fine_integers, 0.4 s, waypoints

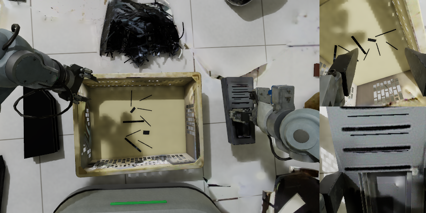R 301 -334 158, 15 1 -99, 4 -100 0, 74. L 364 133 195, -9 -34 -94, 92 -39 6, 53. Camera 293 14 886, 3 -11 -99, -1 -99 11
30079,-33442,15846,-31282,-676,-2394,7405,36432,13330,19456,24091,15692,-3876,5257

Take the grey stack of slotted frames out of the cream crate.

29632,-33446,5395,-31284,-819,-2240,5766,39649,7209,18790,20725,18801,-5233,5200
